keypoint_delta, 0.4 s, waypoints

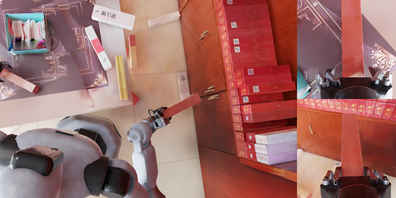R 296 1213 46, 61 72 32, 45 2 -89, 47. L -624 1509 274, 20 97 -10, -46 0 -89, 85. Camera 1573, 15 98 9, 99 -15 0

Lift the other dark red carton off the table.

R624451436521510452485509470 L500500500502500504498500496
